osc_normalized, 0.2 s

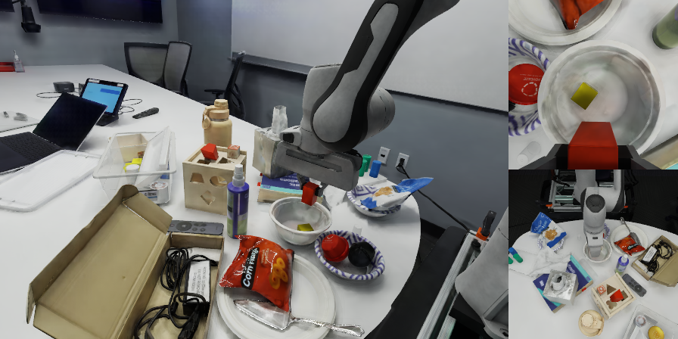R 391 42 124, -1 -3 -100, 99 11 -1, 27. Camera 81 568 459, 62 -64 -44, -70 -71 6

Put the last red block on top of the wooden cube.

[0.002, -0.001, 0.000, 0.000, 0.000, 0.000, 0.48]
